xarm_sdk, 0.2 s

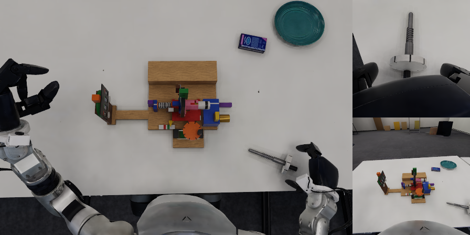R 189 -322 64, 25 48 -84, 94 -32 10, 88, tips -24 30 118, -27 133 119, -53 46 56. L 317 262 391, 59 -79 -15, 46 18 87, 24, tips 7 67 123, 13 107 121, 51 52 62. Camera 147 23 832, 22 1 -98, 3 -100 0
right.set_servo_cartesian([189.3, -322.3, 63.7, 173.0, -31.9, 75.0])
right.set_gripper_position(795)
right.move_thumb(-23.7, 29.7, 118.1)
right.move_index(-27.1, 133.1, 118.7)
right.move_middle(-52.6, 46.4, 55.8)
left.set_servo_cartesian([317.1, 261.6, 391.4, 99.7, 28.3, 41.4])
left.set_gripper_position(218)
left.move_thumb(7.3, 67.2, 123.4)
left.move_index(12.6, 106.6, 121.5)
left.move_middle(50.8, 52.1, 61.7)

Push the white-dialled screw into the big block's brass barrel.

right.set_servo_cartesian([189.1, -321.2, 60.8, 173.1, -31.9, 75.0])
right.set_gripper_position(746)
right.move_thumb(-23.6, 30.4, 118.3)
right.move_index(-27.0, 132.7, 118.8)
left.set_servo_cartesian([316.9, 261.7, 391.6, 99.6, 28.2, 41.4])
left.set_gripper_position(272)
left.move_thumb(7.0, 68.0, 123.2)
left.move_index(12.5, 106.2, 121.4)
